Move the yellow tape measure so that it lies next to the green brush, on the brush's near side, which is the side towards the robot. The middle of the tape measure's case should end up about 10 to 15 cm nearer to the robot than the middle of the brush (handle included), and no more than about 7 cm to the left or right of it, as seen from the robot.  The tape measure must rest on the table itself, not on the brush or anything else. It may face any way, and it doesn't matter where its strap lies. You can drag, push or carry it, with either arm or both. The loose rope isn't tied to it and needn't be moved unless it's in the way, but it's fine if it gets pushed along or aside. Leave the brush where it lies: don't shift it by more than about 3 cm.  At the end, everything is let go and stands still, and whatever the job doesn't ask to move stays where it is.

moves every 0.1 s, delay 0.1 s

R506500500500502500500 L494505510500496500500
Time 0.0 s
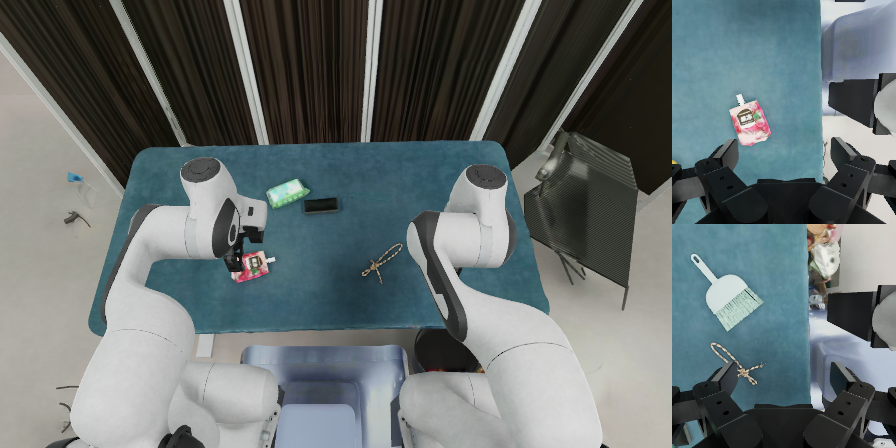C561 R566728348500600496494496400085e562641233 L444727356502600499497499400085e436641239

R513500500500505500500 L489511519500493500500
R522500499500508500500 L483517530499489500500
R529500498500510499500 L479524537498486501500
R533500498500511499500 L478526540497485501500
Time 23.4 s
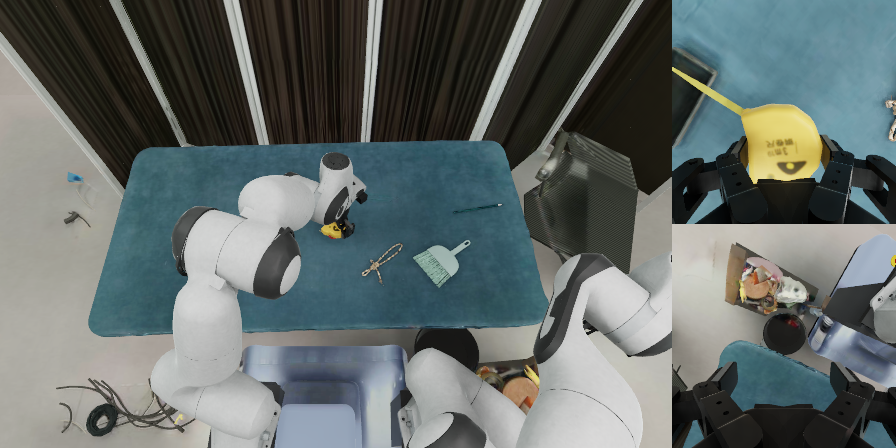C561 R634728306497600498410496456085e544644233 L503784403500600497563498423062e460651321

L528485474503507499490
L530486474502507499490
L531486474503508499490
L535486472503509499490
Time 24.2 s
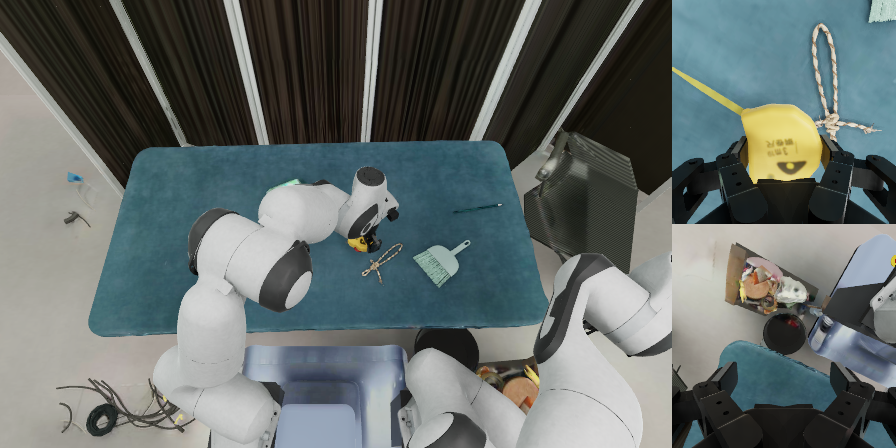C561 R634728306497600498410496456085e544644233 L523784390500600498549498413062e466651317

L531487481502507500490
L533488481502507500490
L535490481502508500490
L540491479501509500490
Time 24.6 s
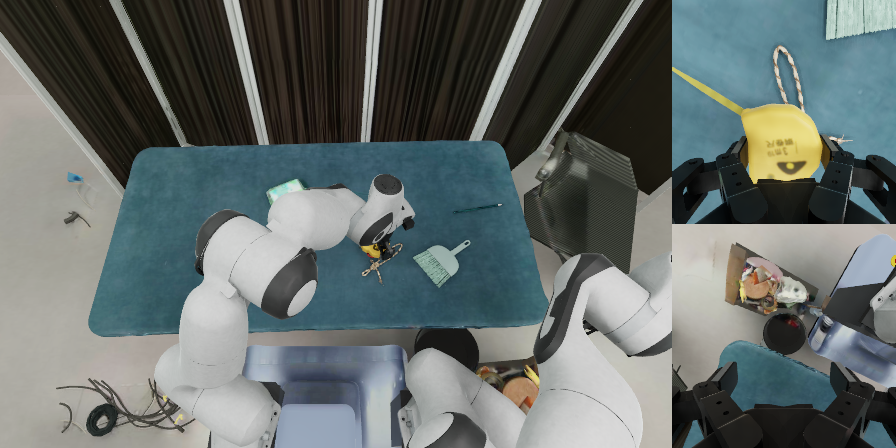C561 R634728306497600498410496456085e544644233 L533783385500600499542499409062e469651316

L532493483501507500490
L535495483501507500490
L537496483501508500490
L541496480500509500490
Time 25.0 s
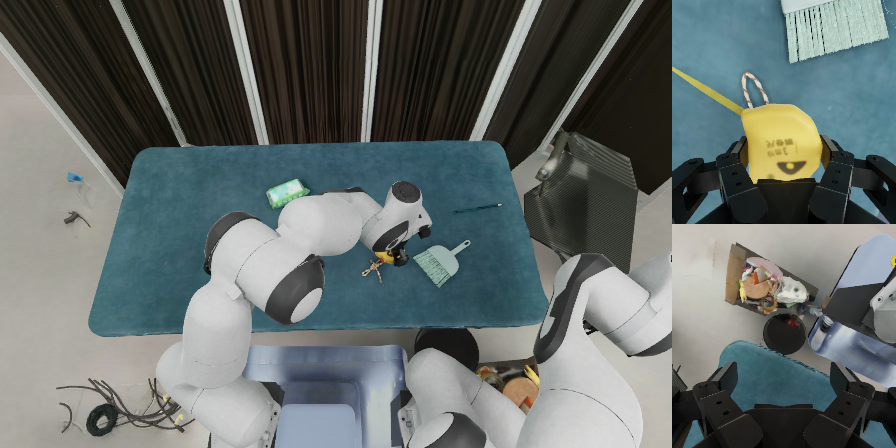C561 R634728306497600498410496456085e544644233 L544782379500600500534499406062e472652314

L534496484500507500490
L536495483500507500490
L537495483501508500490
L542495481501509500490
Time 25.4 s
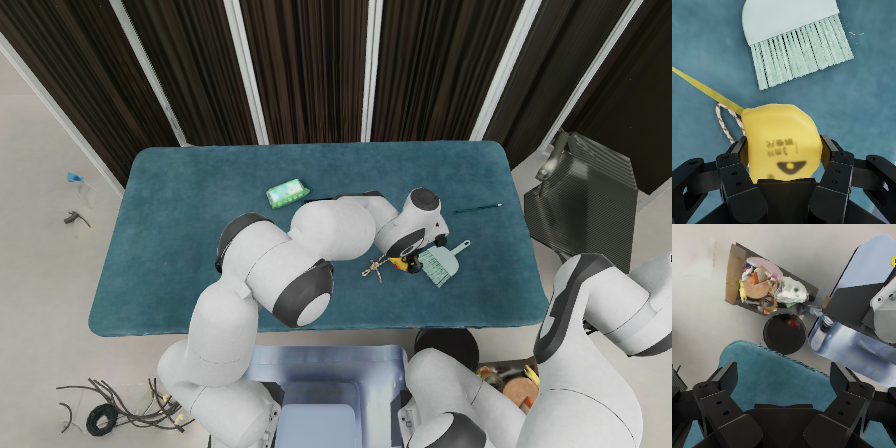C561 R634728306497600498410496456085e544644233 L554782374500600499527499404062e476654314

L534495484501507500490
L537495482500507500490
L538495482500508500490
L543495480500509500490
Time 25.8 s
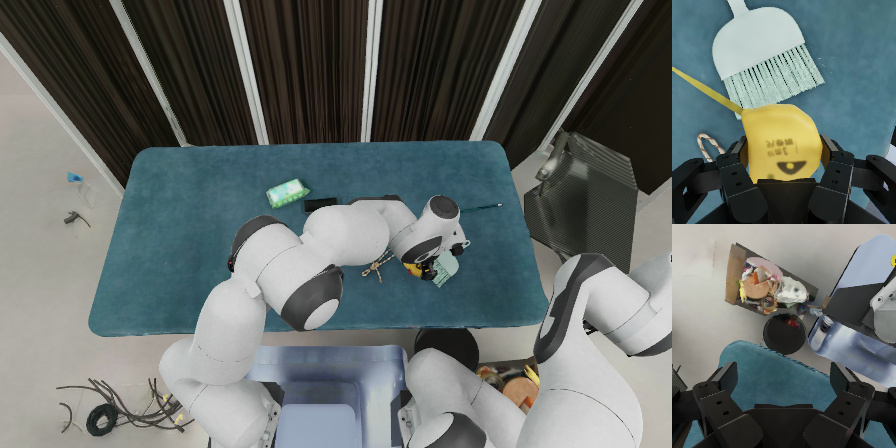C561 R634728306497600498410496456085e544644233 L564782368500600499519499402062e480657314

L535495484501508500490
L537495483501508500490
L539495482501508500490
L543495480500508500490
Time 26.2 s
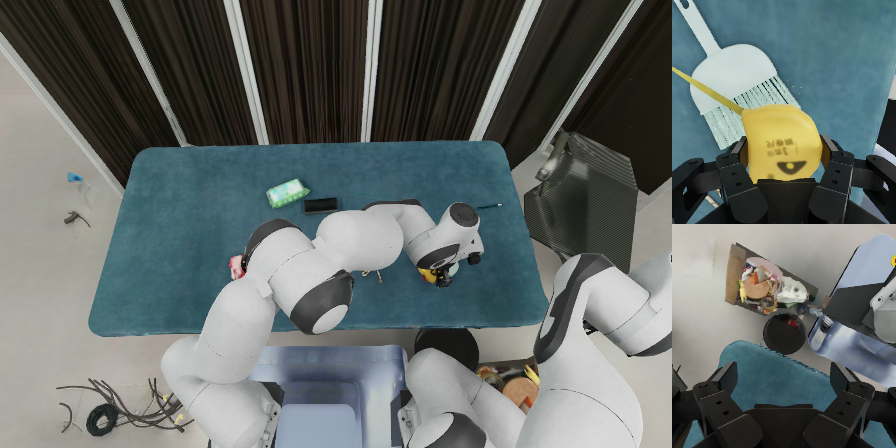C561 R634728306497600498410496456085e544644233 L575782363500600499512499401062e485660314

L536495483500507499490
L538497482501505499490
L540498482501503500490
L541499481
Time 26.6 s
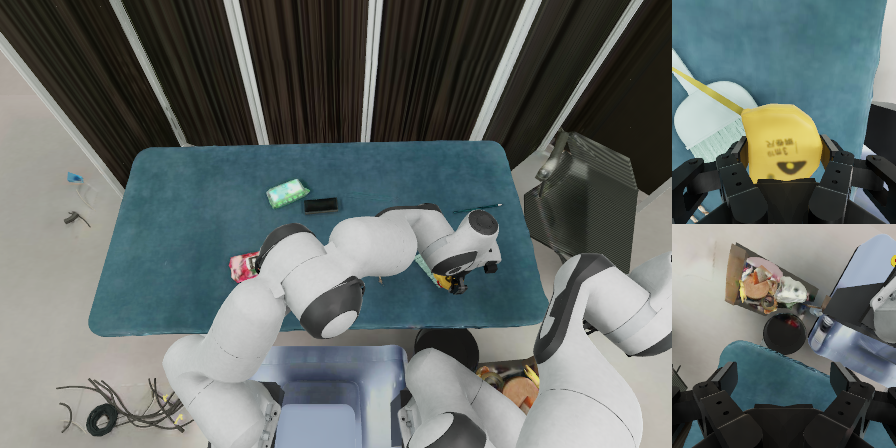C561 R634728306497600498410496456085e544644233 L585783358500600499506499400062e490664313

L540507481
L535514484
L525514489
L516516494
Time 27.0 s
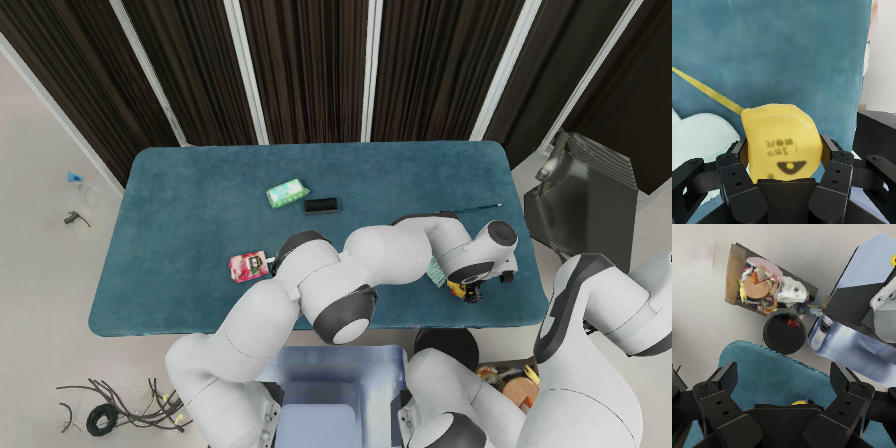C561 R634728306497600498410496456085e544644233 L595786352500600499505499400062e495670313

L510514498
L507508499
L507506499
L508504498
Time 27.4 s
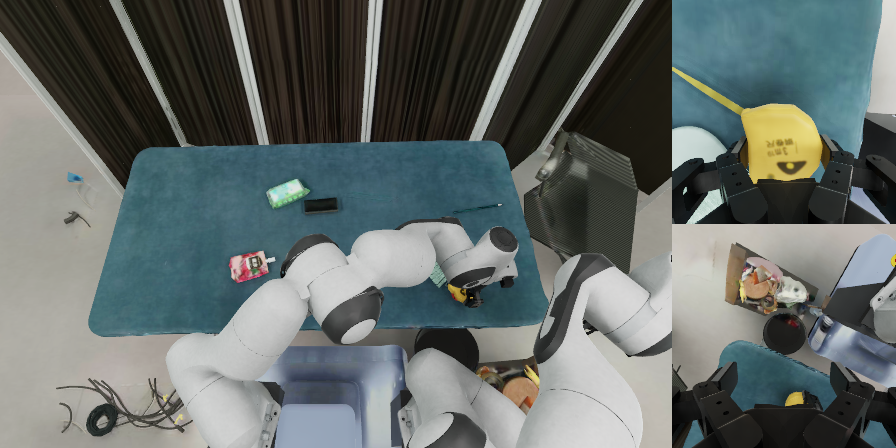C561 R634728306497600498410496456085e544644233 L596793352499600498506498400062e498675314

L509502497502501498490
L509501497502501498490
L508501497502501498490
L508499497502501498490
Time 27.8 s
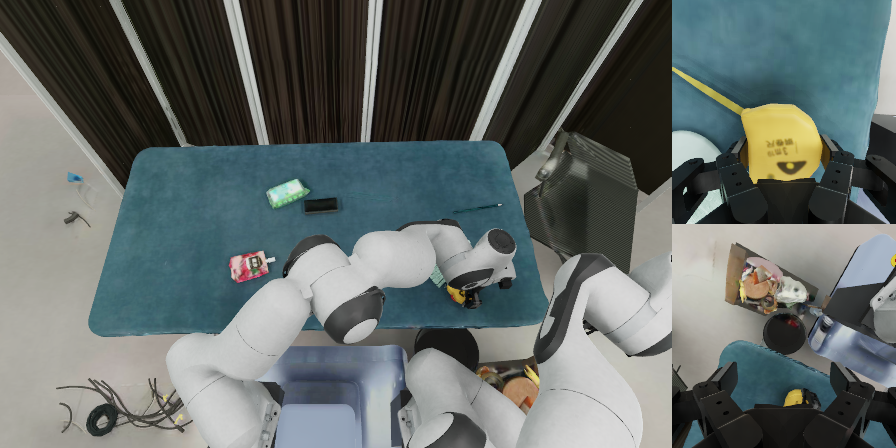C561 R634728306497600498410496456085e544644233 L596796352499600498506498400062e499677315

L508498497502501498490
L508498497502501498490
L508498498503501498490
L508497498503501499490
